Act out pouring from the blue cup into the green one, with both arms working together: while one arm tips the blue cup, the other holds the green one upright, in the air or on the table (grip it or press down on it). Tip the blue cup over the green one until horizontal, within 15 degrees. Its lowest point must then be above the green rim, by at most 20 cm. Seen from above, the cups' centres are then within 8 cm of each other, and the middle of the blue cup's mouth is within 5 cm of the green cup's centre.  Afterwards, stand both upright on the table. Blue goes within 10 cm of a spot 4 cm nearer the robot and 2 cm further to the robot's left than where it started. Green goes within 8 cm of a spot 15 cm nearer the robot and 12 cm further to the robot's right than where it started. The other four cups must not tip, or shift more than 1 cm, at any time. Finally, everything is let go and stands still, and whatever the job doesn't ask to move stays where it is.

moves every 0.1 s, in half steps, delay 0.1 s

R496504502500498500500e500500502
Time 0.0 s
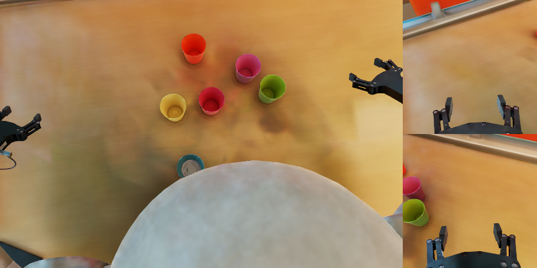C578 R597679328458557570586499552071e594666212 L388679295517558580597503477071e421661182

R481516506502490502500e504500504
R461532512503480506500e507498509
R444546514505474511500e509498513
R432558513507470513500e510498517
R425568506509466515500e514498520
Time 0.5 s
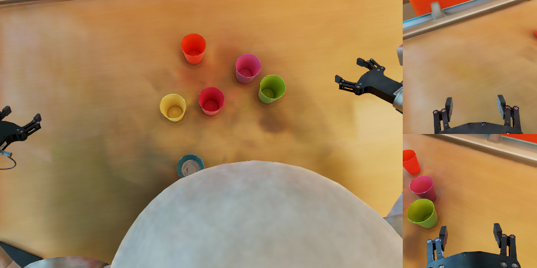C578 R588686330445552565577501564071e595666214 L388679295517558580597503477071e421661182

R424574500509466515500e516496522
R426576492509468515500e518496524
R433576485510472517500e518494524
R444576478508476517500e516494524
R457574471509480513500e516494524
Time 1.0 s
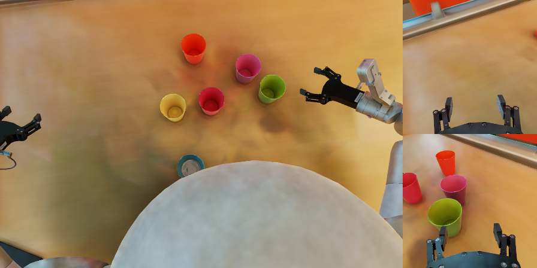C578 R568706327420535549553503584071e599665219 L388679295517558580597503477071e421661182

R469566469509484511500e514494520
R481560468507490509500e512494517
R491550473506494505500e511494513
R496538478504496502500e507496511
R499522488e505498509
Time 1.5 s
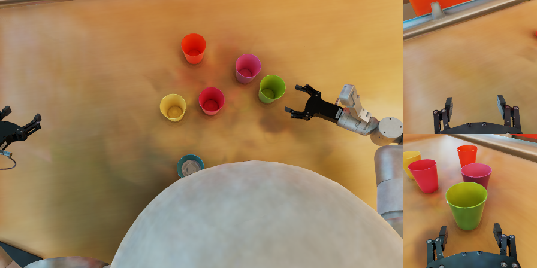C578 R563719320414526544545500589071e602664222 L388679295517558580597503477071e421661182

R500508496e501498506
hold
hold
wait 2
L506504503500502500500e500500500
L525516509500510498500e498500502
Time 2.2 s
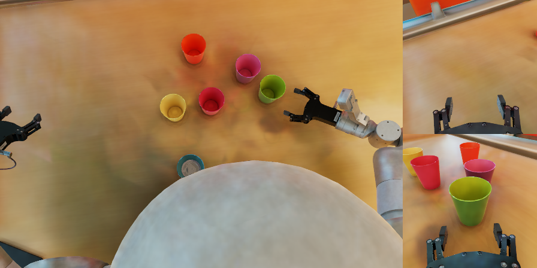C578 R563720319414526543545500589071e602664223 L388679296517558580597503477071e421661182

L553532515502522498500e496500502
L578546520504532496500e494498503
L601558518505538494500e493498505
L620568510505544492500e493498507
L637574500505548490500e491498507
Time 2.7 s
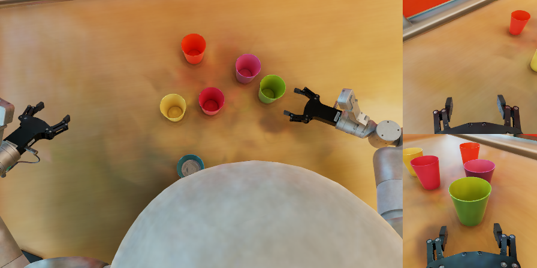C578 R563720319414526543545500589071e602664223 L409691300541554574587502450071e420661182

L646578485505552488500e489498507
L652576465507552487500e489498507
L650574449508550485500e491498505
L646570431508550485500e491498507
L635564419508546485500e491498507
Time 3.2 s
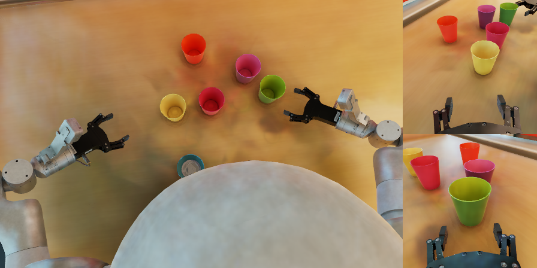C578 R563720319414526544545500589071e602664223 L447709290576541551556499417071e418660184

L620556412508542485500e491498505
L604548408506538484500e491498505
L583538412503532486500e491498505
L564528424503526488500e494498503
L544520442503518492500e496498504
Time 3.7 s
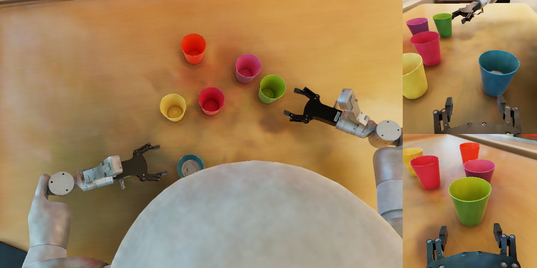C578 R563720319414526544545500589071e602664223 L470719270591529528530500404071e416660185

L526512464503510494500e496498502
L510504485e498498502
L500502496
hold
hold
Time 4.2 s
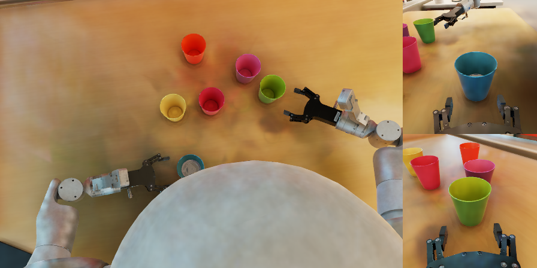C578 R563720319414526544545500589071e602664224 L475721264594525523523500403071e416660185

hold
R483510512 L516510500
R465518525500498500500 L532522497498500502500
R451518527e495504534 L546520501e497504512
R449514529e497502530 L548514507e490502517
R456514520 L542512506
R460512518 L542512506
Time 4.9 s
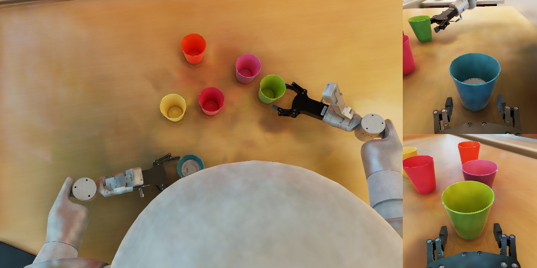C578 R554724325414526543545500589071e600665228 L483725265594526523524500403071e416661187

R464510514 L537510508
R469510513 L533508507
R481506508500500500475e503498512 L519504506500500500476e497502512
R492502503500500500475e509494507 L510500503500500500476e489496509
R498504498498498500482 L502502498500502500483
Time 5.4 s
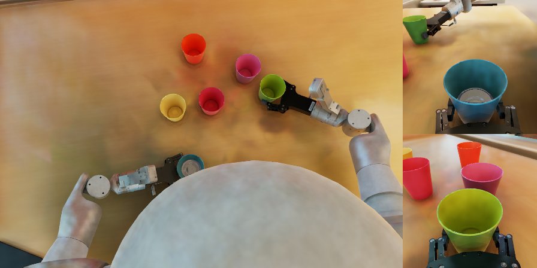C578 R547725328414525543545500589064e598666231 L490727266594526523524500403063e418663189

R498504498498498500484 L502502498500500500485
R498474498500500500484 L502472500500500500485
R498446498500500500484 L502444500500500500485
R502460496 L498456500
R503490494 L498486498
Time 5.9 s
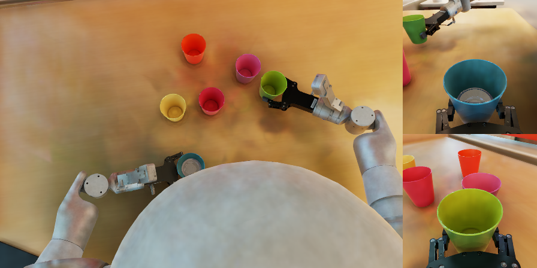C578 R547719328413525543544500590063e601664230 L490721266594526522523500403063e416661188

R500504496
hold
hold
R498500482 L512474515506500501490
R496500463 L525452529510502503490
R496504461 L523454527510504503490
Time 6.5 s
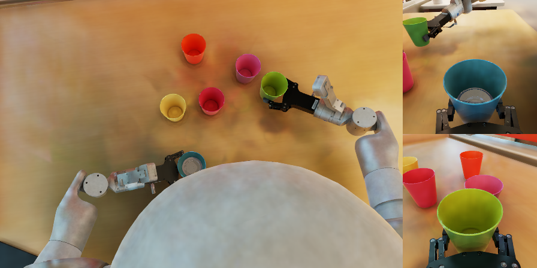C578 R546718325413525543544500590063e602664226 L493716269594527522523502403063e415660188

R496504461498498500490 L525458533514504501490
R492500459 L530456541518504504490
R493500455 L539450546520506504490
R491502451500496500490 L543452547522506502490
R489504449 L545454549524506502490
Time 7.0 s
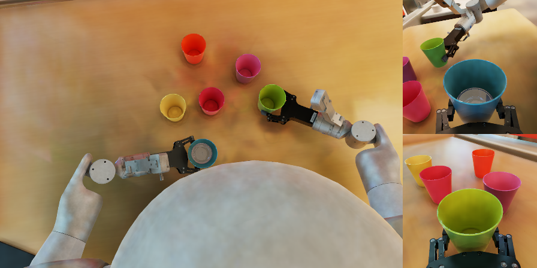C578 R545719316413525542543500590063e604662219 L499706277594527522519515403063e416662192

R487502450 L543458547524506504490
R484502444 L545460549526508505490
R478502439500496500490 L549462551530510505490
R481504448 L540470542524508504490
R477502447 L540474542526506505490
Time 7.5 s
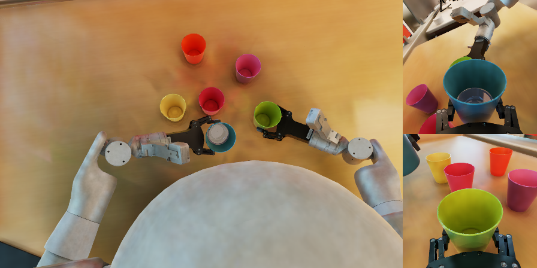C578 R540719302412526540541500591063e605659208 L510697290594527522511539408063e421668203

R468502438498498500490 L545474547534508505490
R460502436498496500490 L550472543538510506490
R458502439 L544480539535510508490
R457500447500496502490 L539486528535512508490
R457500453 L536488524535512508490
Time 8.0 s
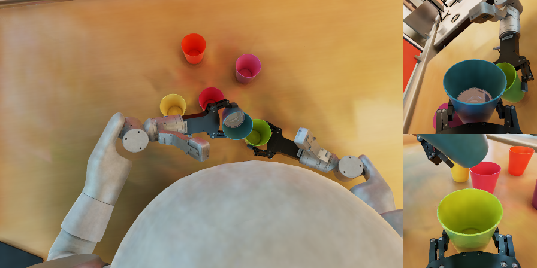C578 R532719289411526537539500592063e604656200 L520692299594526523500566425063e426671212

R467500470 L525484513535510508490
R476498479500498500490 L516478506535510508490
R483496486 L510476499535510508490
R485496488 L508474499535510508490
R485494488 L508476497535512508490
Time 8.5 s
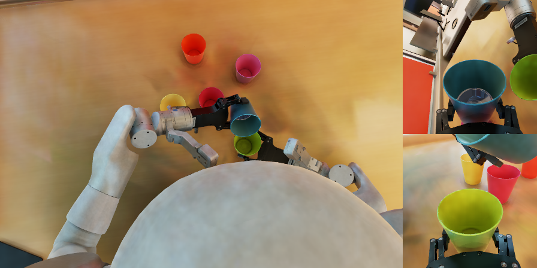C578 R526719285411526537538500593063e602655197 L524689301594526523490584446063e427671216

R487494491498498500490 L508476497537512508490
R489492491 L509476495535510508490
R491490493 L509476493535510508490
R495494493 L507486495522506504490
R496494496 L505488492520506504490
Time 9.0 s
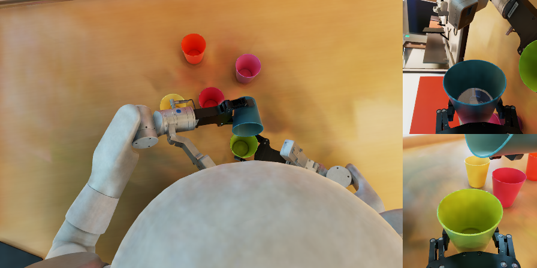C578 R524717283410526536537501593063e602654195 L525683300594526523479595477063e427671216

R496490496 L507484491529508507490
R496486498 L509480489533510507490
R498484498 L509482487533510507490
R500490498 L505490490520506504490
L503496494
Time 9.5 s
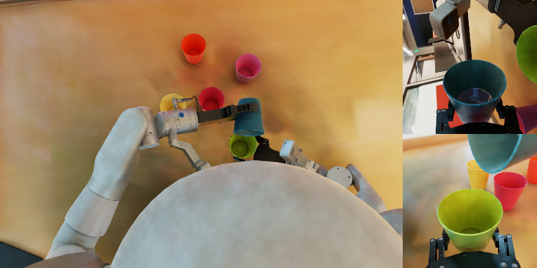C578 R523714282410527535537501593063e603653194 L527680299594526523473596502063e427671216

hold
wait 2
L502500498477494494490
L502500498451488489490
L500500500427480483490
L500500502412476479490
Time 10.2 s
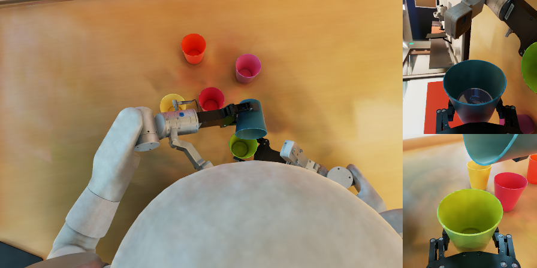C578 R523714282410527535537501593063e603653194 L527679298594526522479595477063e427671215

R521502506500502502490 L500502500412476479490
R543502510500504502490 L500502502415476481490
R561508512500506498490 L484506484439484486490
R567508513500508498490 L467506466465490490490
R567508511500508498490 L454518455472492495490
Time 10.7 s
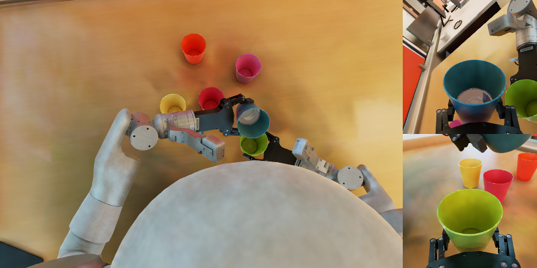C578 R533714285412526540541501591063e605651194 L524680295594526522503558419063e429671209

R563510511500508498490 L451524449473492493490
R546508507 L462520462478494496490
R542506506500504500490 L461526464478494496490
R547504509500506500490 L458526459477494494490
R549508509500506500490 L456532455478494496490
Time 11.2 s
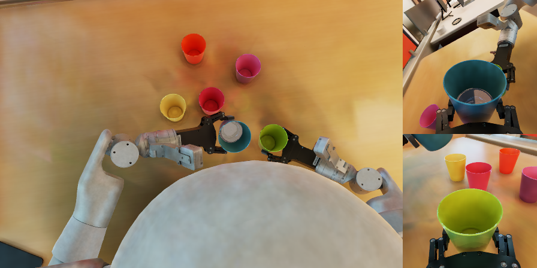C578 R546715288414526545547500589063e607649195 L513686284594525522511539409063e423668197

R548508507500506500490 L458534458480494498490
R549508509 L456538455478494496490
R547506511500506498490 L458538458478494496490
R547506513500506498490 L458544458480496498490
R549506511500506500490 L458546458482496496490
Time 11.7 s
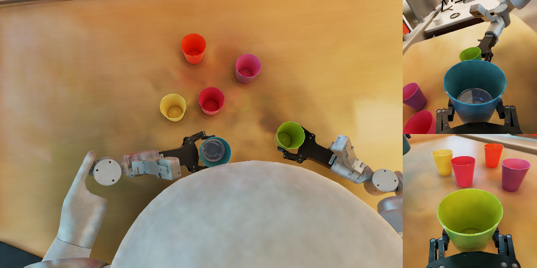C578 R558716290417526549551500586063e609648196 L503694274594525522517522404063e419662186

R549508511500506500490 L460546460482496496490
R547506513500506500490 L460550460482496498490
R549506511502506500490 L460552462484496498490
R547508511502506498490 L463550464486496499490
R545510513 L465554466486496499490
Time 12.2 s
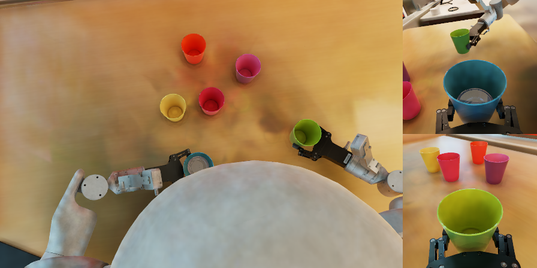C578 R570718292420526554556500583063e611649198 L494706264594526522520509403063e416658181

R545510513500504500490 L465558466488496497490
R543508512500506500490 L469556469490496497490
R539514510 L476558475492498499490e493500509
R537520510502504500490 L482562480492500499490e496508518
R521526510 L487552489
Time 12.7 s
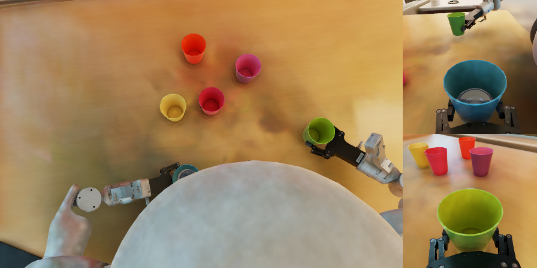C578 R580721294421526556558500581063e611650202 L487719258594526522523501403063e416657180

R506528505e506506525 L496538498
R496522502e510498519 L504522500
R500516500 L504514500
R500506502500500500514 L502506500500500500514
R500504500498500500508 L500500500500500500509e487496507
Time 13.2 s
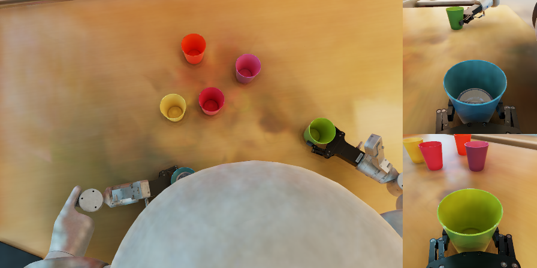C578 R582725295422525558559500580063e612651206 L486726257594526522523500403063e417659183

R500504498498500500507 L500500500500500500508e485494507
R500502496
R514496485e518482502 L482494496
R529492477e524474500 L465490492
R533492471 L457488490
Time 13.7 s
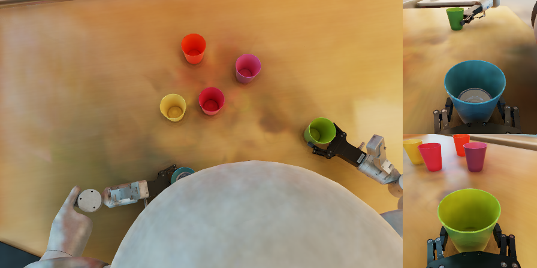C578 R584724294422524558560500580070e614650206 L483725257594526522523500403070e414657183

R529492475 L465488490
R524492480 L473490491
R513496487 L484494494e477484506
R511482489e524468498 L486480495e470476503
R515466488e533452495 L483466492
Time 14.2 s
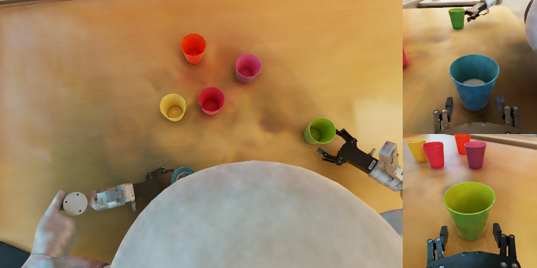C578 R589721290423524559561500580070e617645205 L477722255594526522523500403070e409653183

R510480485 L486476495
R503496490 L494494497
hold
hold
hold
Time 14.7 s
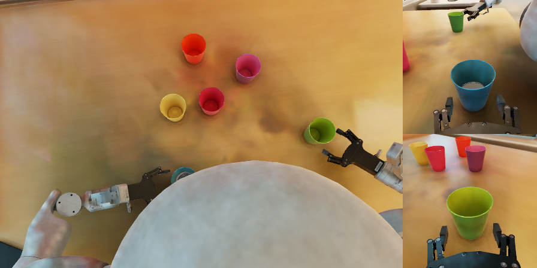C578 R590718288422525557559501580070e620640205 L475719254594526522523500403070e406650182

hold
hold
hold
hold
hold
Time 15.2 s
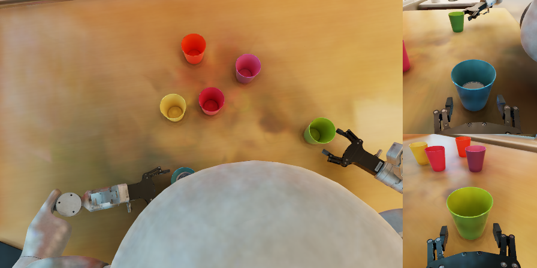C578 R590718288422525557559501580070e620640205 L475719255594526522523500403070e406650182

hold
hold
hold
hold
hold
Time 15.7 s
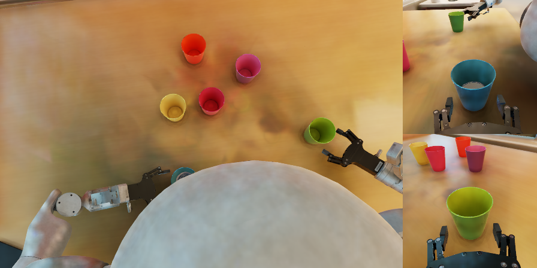C578 R590718288422525557559501580070e620640205 L475719255594526522523500403070e406650182

done
